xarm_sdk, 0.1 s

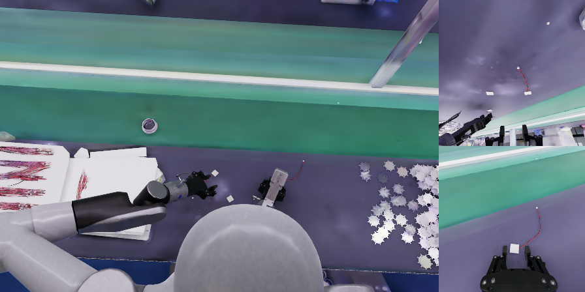R 390 -163 33, 75 -33 -57, -40 -92 1, 33. L 363 60 104, 40 -58 -71, 82 57 -1, 33. Camera 40 32 1173, 39 0 -92, 3 -100 1
right.set_servo_cartesian([390.0, -163.2, 33.5, 179.2, -55.3, -23.0])
right.set_gripper_position(405)
left.set_servo_cartesian([363.4, 60.2, 104.4, -179.6, 44.8, 124.9])
left.set_gripper_position(409)

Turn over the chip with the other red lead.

right.set_servo_cartesian([398.1, -164.7, 29.8, 179.8, -55.9, -27.9])
right.set_gripper_position(417)
left.set_servo_cartesian([377.6, 91.9, 119.4, -180.0, 44.8, 124.9])
left.set_gripper_position(422)
